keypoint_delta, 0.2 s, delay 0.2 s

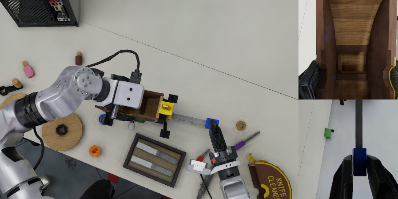R 154 796 189, -27 -4 96, -16 -98 -9, 14. L -35 753 230, 60 80 -2, -23 14 -96, 62. Camera 942, 0 95 30, 100 0 0

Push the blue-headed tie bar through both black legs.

R485501503495486499499513501 L500500500509494539491506461
